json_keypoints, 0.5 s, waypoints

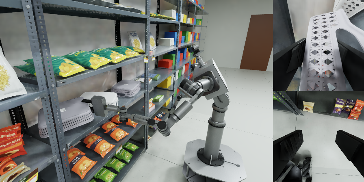R 525 -426 -424, 32 -3 -95, 0 -100 3, 72. L 956 634 121, 100 7 -1, 1 -18 -98, 49. Base. Head 26 32. Camera 205 1488 615, 36 -87 -34, -92 -38 0
{"right": {"points": [485.9, -422.8, -310.1, 525.0, -380.2, -424.9, 524.7, -472.1, -422.3]}, "left": {"points": [836.7, 624.5, 121.9, 956.6, 627.3, 87.3, 956.1, 639.7, 155.2]}, "base": [0.0, 0.0, 0.000], "head": [0.448, 0.561]}

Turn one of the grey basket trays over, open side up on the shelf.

{"right": {"points": [485.7, -423.0, -310.2, 524.9, -380.4, -424.9, 524.6, -472.3, -422.3]}, "left": {"points": [768.3, 651.3, 121.2, 884.1, 643.1, 154.6, 876.1, 657.7, 175.2]}}
